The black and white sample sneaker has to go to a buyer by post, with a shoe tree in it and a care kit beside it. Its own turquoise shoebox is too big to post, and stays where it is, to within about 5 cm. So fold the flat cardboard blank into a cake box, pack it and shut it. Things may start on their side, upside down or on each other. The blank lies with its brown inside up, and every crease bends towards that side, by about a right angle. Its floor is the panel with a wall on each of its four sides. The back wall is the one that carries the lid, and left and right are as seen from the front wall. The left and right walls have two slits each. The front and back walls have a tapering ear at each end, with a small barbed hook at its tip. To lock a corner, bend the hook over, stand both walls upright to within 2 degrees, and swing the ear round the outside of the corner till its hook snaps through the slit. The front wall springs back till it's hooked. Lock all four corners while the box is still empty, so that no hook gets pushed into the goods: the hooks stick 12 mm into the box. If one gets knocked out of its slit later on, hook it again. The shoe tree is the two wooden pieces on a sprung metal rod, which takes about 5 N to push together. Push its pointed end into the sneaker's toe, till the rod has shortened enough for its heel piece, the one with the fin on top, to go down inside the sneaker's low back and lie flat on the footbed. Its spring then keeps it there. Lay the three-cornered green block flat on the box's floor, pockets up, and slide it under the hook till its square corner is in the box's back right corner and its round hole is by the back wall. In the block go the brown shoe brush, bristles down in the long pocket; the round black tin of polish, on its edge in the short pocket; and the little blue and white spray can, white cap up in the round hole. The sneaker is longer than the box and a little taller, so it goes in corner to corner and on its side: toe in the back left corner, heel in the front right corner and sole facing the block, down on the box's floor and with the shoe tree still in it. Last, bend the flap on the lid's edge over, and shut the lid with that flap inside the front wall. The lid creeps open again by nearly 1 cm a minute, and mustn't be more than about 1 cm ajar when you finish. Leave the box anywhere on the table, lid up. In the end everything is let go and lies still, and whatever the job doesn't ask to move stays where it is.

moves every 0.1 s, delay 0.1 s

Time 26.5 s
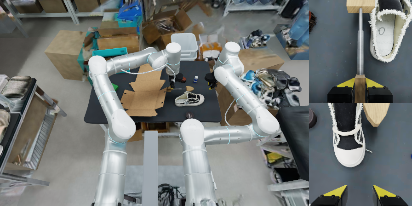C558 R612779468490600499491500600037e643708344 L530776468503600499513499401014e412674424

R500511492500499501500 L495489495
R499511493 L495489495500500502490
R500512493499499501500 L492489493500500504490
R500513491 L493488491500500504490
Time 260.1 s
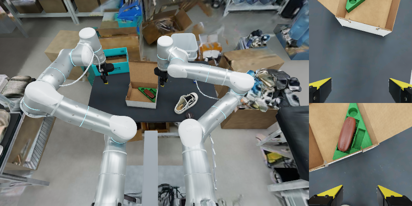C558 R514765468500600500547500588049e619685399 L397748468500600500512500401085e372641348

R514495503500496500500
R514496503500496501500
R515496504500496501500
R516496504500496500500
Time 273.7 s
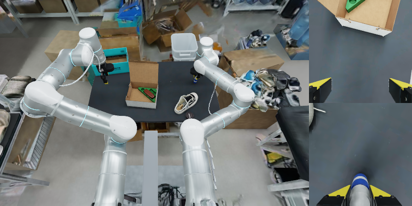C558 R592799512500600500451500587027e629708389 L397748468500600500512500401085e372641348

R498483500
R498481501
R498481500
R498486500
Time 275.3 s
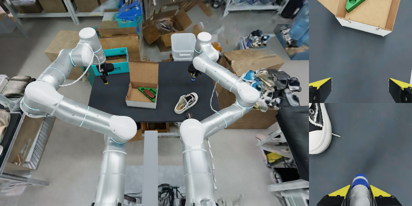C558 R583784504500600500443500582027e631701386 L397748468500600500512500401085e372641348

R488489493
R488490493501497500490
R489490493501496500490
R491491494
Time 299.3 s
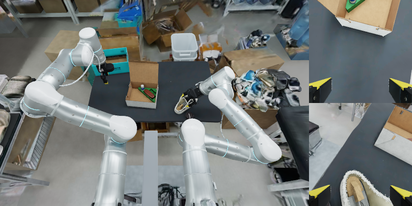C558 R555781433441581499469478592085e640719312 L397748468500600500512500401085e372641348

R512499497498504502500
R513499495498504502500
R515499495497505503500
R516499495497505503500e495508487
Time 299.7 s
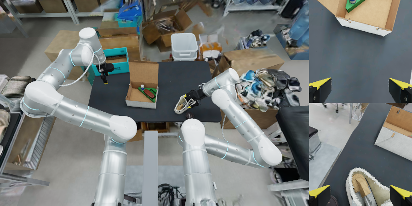C558 R559781431439579499474481595085e638719308 L397748468500600500512500401085e372641348

R517500495497505503500e494509487
R516499496497505503500
R513499498498504502500
R512499497498504503500
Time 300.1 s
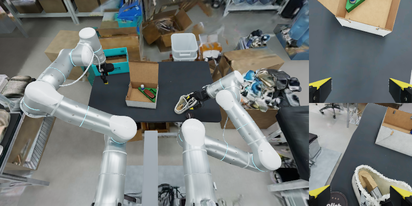C558 R564781428436577499480484597085e637720303 L397748468500600500512500401085e372641348

R513500495497505503500
R516501495496506503500
R516501494495505504500
R516502494495505504500
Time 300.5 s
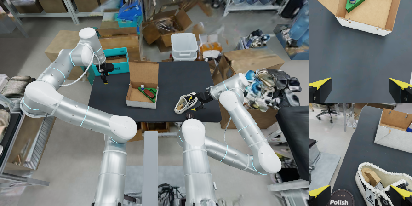C558 R568781426432574499487488598085e635721299 L397748468500600500512500401085e372641348

R513502497497504502500e496506493
R512503496498503501500e495507493
R512502496499502502500
R515502496499503502500
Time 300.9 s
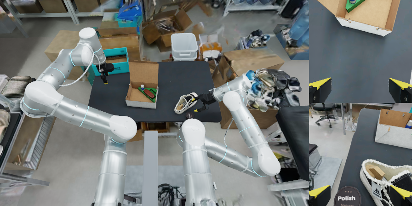C558 R572782423431572499491493599085e634722297 L397748468500600500512500401085e372641348

R516503495499503502500
R514504494498502502500
R514505494498502501500
R513505494498502501500
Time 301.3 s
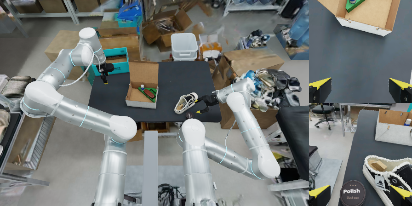C558 R577783421429570500494494600085e633722295 L397748468500600500512500401085e372641348

R509503496
R507505498499502501500e497508497
R506507498e496510497
R506507498499502502500
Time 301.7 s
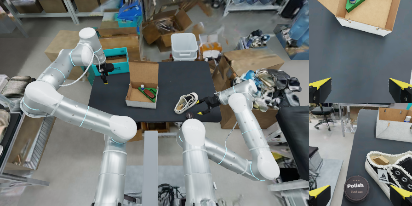C558 R580785419428570499495496600085e632723293 L397748468500600500512500401085e372641348

R507506498
R507507498
R505507498499501501500
R504506498
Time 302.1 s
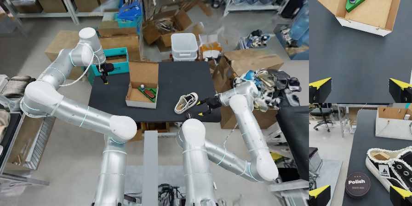C558 R582788418427569500497497600085e631725292 L397748468500600500512500401085e372641348

R504506498
R504505498499501501500
R504505498e497509499
R503504498e497510500
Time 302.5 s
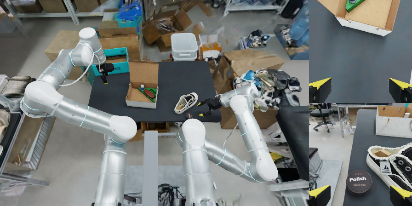C558 R583790418427568500498498600085e631725292 L397748468500600500512500401085e372641348

R503502500
R505501501500501500500
R504502500
R503503500
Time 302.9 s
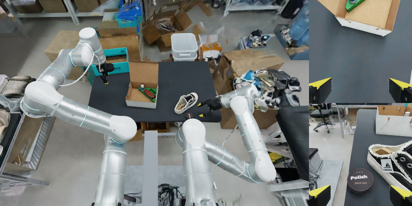C558 R584791417427568500499499600085e630728291 L397748468500600500512500401085e372641348

R503503499499501501500
R503503499
R502503499e497509500
R502503499e497510500
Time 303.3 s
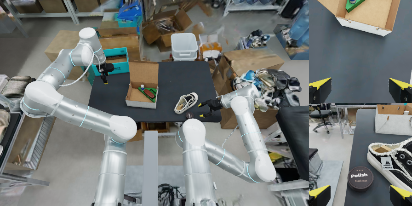C558 R585792417426568500499500600085e629728291 L397748468500600500512500401085e372641348

R502502501
R504501501
R503501500
R503501500499501501500
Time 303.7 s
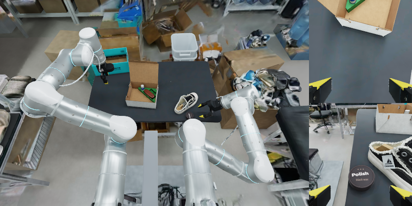C558 R585793416426567500500500600085e629730291 L397748468500600500512500401085e372641348

R503501500
Re498506500
Re498506500
hold
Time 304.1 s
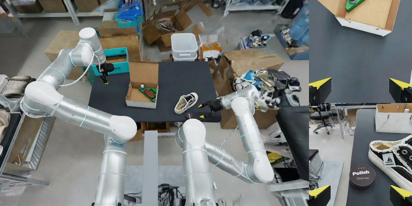C558 R586794416426567500500501600085e628731291 L397748468500600500512500401085e372641348

R501499501
hold
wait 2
R495504500
R491508500
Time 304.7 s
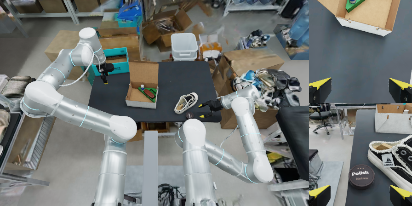C558 R586794416426567500501500600085e628732291 L397748468500600500512500401085e372641348

R486510499
R484511498
R485511498
R485511498e493514498
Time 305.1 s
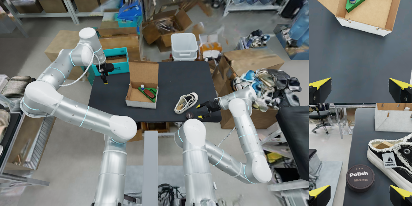C558 R583797417426567500501500600085e627734291 L397748468500600500512500401085e372641348

R488508497e493514498
R488506498
R490507500
R487509499
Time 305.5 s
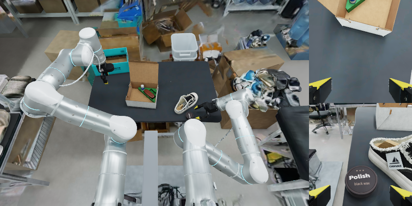C558 R579801417426567500501501600085e625739290 L397748468500600500512500401085e372641348

R485510498
R486509498
R488508498
R491505498e493511498
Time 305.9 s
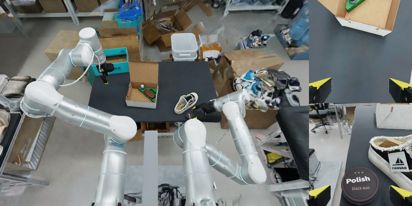C558 R575804417426567500501500600085e624741290 L397748468500600500512500401085e372641348

R492505498e493512498
R492504500
R493504500
R492504499
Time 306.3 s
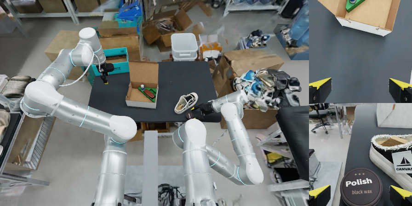C558 R573807417426567500501501600085e622745290 L397748468500600500512500401085e372641348

R492504498
R492504498
R493504499e494510499
R493504499e493511499
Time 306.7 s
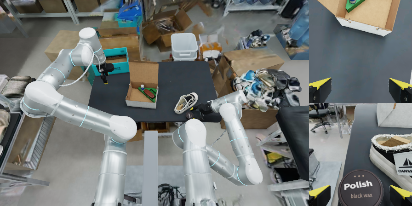C558 R571808417426567500501501600085e621746290 L397748468500600500512500401085e372641348

R494502500
R497501500
R496501500
R496501500
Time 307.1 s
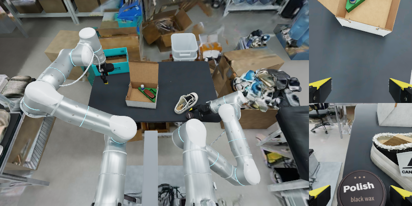C558 R569809416426567500501501600085e620749290 L397748468500600500512500401085e372641348

R496502500
R495502499e493510499
R494502499e492511499
R495501501
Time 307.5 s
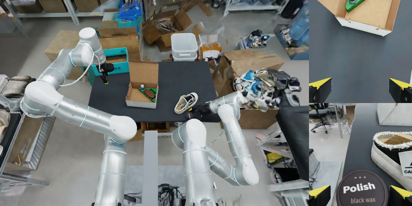C558 R568810416426567500501501600085e618751290 L397748468500600500512500401085e372641348

R498501501
R496501500
R495501500
R495502499e493509499
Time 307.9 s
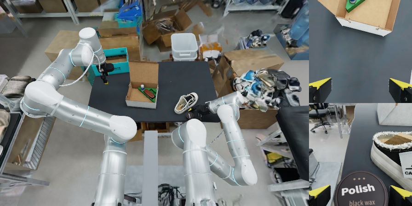C558 R568811417426567500501501600085e617753290 L397748468500600500512500401085e372641348

R495502499e492510500
R496499501
R500498501
hold
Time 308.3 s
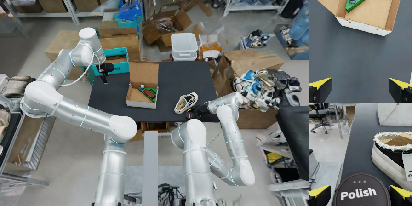C558 R566811416425567500501501600085e615755290 L397748468500600500512500401085e372641348

hold
hold
R500500500500500500460
R500500500500500500460
R500500500500500500460
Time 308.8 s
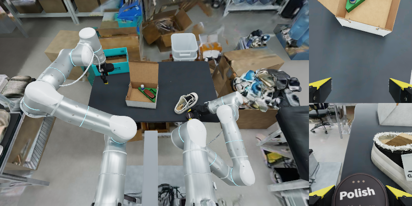C558 R566811416425567500501501600071e615755290 L397748468500600500512500401085e372641348

R500500500500500500460
R500500500500500500460
R500500500500500500460
hold
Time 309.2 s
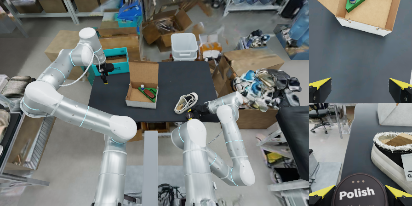C558 R566811416425567500501501600070e615755290 L397748468500600500512500401085e372641348

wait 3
R500494500
R499488500
R500484501
R501484501
R501484501e498504502
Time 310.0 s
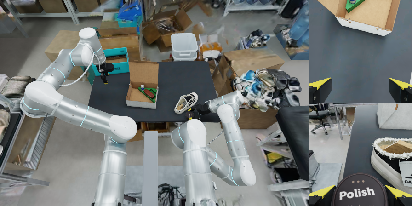C558 R566808416425566500501501600070e616754290 L397748468500600500512500401085e372641348

R500486501e497507502
R499484504502500499490
R500484504
R499483503
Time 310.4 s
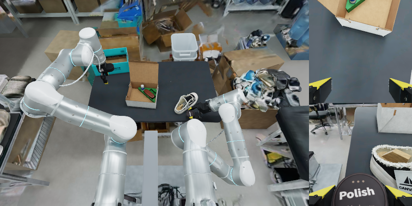C558 R566803416426567500501501600070e616755290 L397748468500600500512500401085e372641348

R500484503501499499490e500504505
R500484503e499506505
R500483505502500499490
R501483504
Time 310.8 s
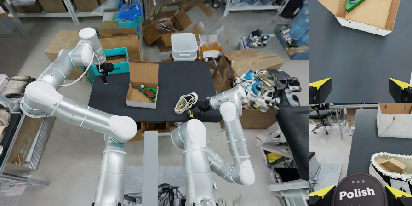C558 R566796417427568500500500600070e616755292 L397748468500600500512500401085e372641348

R500487502501500498490
R499487503e499507507
R498486503501499499490e498509509
R499483507
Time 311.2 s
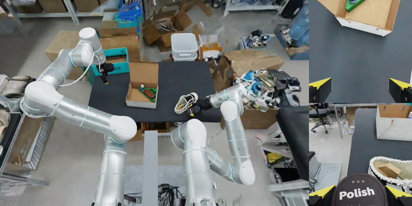C558 R566791418428569500500500600070e617755293 L397748468500600500512500401085e372641348

R501483506502500498490
R501484505
R499484505e502505510
R499485505501499499490e501507512
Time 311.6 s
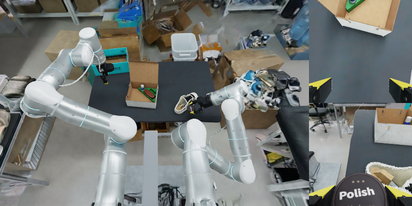C558 R566785419429571501500498600070e618756296 L397748468500600500512500401085e372641348

R500484507
R500486509502500498490
R500488511501500497490
R498489512501499498490e505504517
